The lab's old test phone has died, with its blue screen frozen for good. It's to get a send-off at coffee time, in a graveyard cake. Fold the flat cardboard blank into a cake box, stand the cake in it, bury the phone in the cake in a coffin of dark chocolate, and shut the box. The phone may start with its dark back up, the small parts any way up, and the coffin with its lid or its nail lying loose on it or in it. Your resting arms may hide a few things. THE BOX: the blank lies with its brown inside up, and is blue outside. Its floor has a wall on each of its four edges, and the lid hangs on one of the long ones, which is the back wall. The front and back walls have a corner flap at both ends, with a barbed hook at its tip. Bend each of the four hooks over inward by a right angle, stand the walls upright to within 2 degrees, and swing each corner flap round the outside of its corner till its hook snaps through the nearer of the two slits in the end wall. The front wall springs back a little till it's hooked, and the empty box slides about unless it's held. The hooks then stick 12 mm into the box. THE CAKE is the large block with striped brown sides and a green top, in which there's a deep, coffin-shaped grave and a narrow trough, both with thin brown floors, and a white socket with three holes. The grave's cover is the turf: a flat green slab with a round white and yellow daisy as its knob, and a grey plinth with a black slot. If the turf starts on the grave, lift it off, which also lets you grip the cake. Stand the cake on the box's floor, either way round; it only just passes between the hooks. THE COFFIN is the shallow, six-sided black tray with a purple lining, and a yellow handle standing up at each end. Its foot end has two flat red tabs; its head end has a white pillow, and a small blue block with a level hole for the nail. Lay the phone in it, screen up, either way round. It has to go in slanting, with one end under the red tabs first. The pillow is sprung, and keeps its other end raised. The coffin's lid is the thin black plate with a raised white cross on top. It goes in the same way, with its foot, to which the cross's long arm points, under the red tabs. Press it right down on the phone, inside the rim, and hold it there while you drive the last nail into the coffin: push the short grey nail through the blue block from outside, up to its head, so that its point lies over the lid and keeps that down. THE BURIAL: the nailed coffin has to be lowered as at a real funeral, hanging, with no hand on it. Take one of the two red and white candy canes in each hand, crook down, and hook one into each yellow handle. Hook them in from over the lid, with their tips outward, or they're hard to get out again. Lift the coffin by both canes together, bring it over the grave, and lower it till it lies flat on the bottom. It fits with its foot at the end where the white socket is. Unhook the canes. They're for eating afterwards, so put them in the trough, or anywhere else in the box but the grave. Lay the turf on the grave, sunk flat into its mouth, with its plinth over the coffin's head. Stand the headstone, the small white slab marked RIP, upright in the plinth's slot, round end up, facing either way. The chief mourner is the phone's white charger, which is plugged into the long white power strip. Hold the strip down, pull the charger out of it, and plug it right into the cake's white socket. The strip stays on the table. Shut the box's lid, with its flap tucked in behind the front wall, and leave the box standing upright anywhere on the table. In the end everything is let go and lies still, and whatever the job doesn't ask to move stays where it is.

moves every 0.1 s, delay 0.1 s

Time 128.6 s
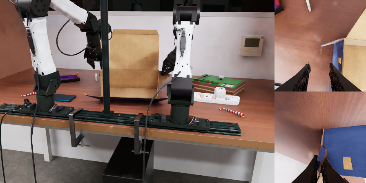C518 R532573542450583524466508406004 L452565536500587549600501497029

R503501502
R503501502
R503501502 L501504503
R503501502 L501509506501499499500
R503501502 L500513507501498500500
R503501501 L499518506
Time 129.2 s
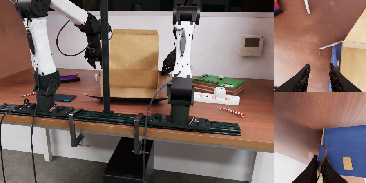C518 R532573542450583524466508406004 L453565538502586551600499498029

R503501502 L498517504498498502500
R503501502 L498518503497498503500
R503501502 L498517504498498502500
R503501501 L498517505498498502500
